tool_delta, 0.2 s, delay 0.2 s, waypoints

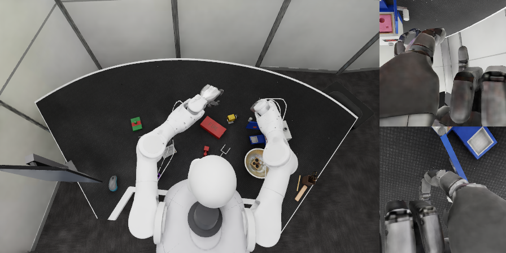R 452 1154 566, 54 84 -11, 16 -23 -96, 0, tips -43 -94 188, -44 -98 189, -28 -79 95, -8 -80 88, 11 -86 81. L 173 1021 625, 43 84 33, 30 -48 83, 30, tips -50 79 191, -48 119 191, -26 85 90, -5 87 85, 13 92 75. Camera 1293, 0 92 40, 100 0 0

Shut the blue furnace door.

R488500518500500500500m500500500 L500500500500500500502t500501500i501499500l500500500
